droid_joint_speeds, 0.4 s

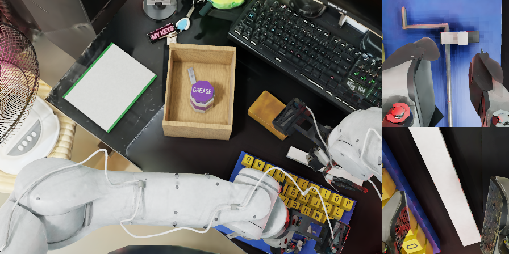R joints 32 -78 -81 -92 25 -8 13, 441 -224 104, 16 9 -98, 84 -54 9, 48. L joints 30 -92 3 -74 44 -24 -44, 251 -203 80, -13 -52 -84, -97 25 0, 19. Camera 186 4 1079, 25 4 -97, 17 -98 0

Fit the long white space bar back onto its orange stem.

[-0.14, 0.01, -0.19, 0.19, -0.41, -0.34, -0.09, 0.64, 0.00, 0.02, 0.00, -0.02, 0.01, 0.00, 0.00, 0.85]
